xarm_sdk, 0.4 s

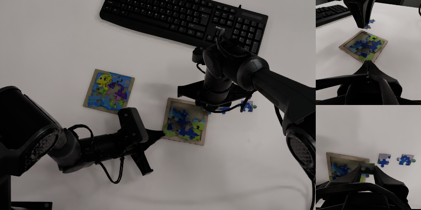R 294 -118 42, -4 1 -100, -1 -100 -1, 28. L 219 4 15, 35 -77 -53, -91 -42 0, 0. Camera 7 -9 852, 33 2 -94, 3 -100 -1
right.set_servo_cartesian([294.1, -118.2, 41.7, -179.6, 2.3, -0.4])
right.set_gripper_position(241)
left.set_servo_cartesian([218.9, 4.4, 15.0, 179.6, -58.1, -64.9])
left.set_gripper_position(0)

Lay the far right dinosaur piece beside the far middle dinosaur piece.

right.set_servo_cartesian([296.3, -179.2, 38.9, -179.6, 3.1, -0.4])
right.set_gripper_position(225)
left.set_servo_cartesian([218.0, 6.8, 11.3, 179.0, -56.4, -64.3])
